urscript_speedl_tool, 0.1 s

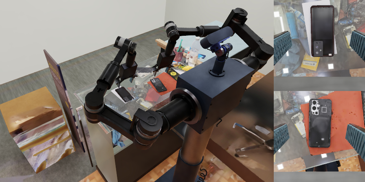R 161 857 1151, -12 94 30, 93 0 38, 84. L -81 868 1048, -18 94 29, 85 0 53, 84. Camera 985, 0 66 75, 100 0 0

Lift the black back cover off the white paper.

speedl(in_tool([0.000, 0.000, 0.000, 0.00, 0.00, 0.00]), a=5) # right
rq_move(0) # right
speedl(in_tool([-0.063, 0.022, 0.214, -0.05, -0.83, -0.08]), a=5) # left
rq_move(0) # left
